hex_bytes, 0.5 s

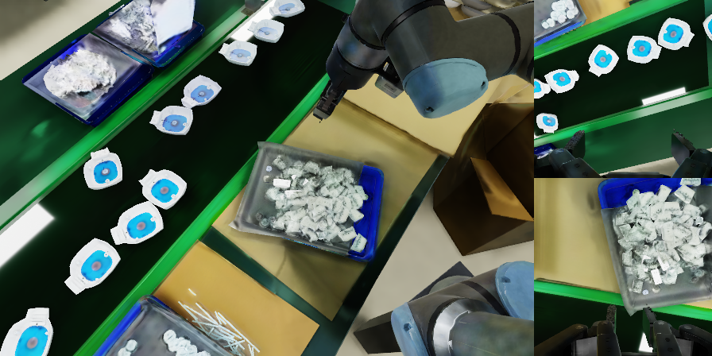R 111 520 437, -18 97 16, -46 6 -88, 31. L -495 353 -59, -27 89 38, -84 -2 -55, 88. Camera 776, 0 88 47, 100 0 0

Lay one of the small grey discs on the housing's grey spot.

5939FAE4871DA1443BA77800800800800800800000
